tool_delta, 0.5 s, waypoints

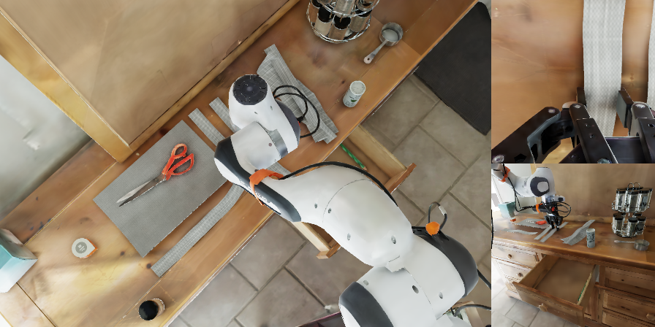R 9 1146 350, -1 100 1, -75 0 -66, 32. Camera 1160, 0 97 24, 100 0 0

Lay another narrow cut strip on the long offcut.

R495412435501496511468
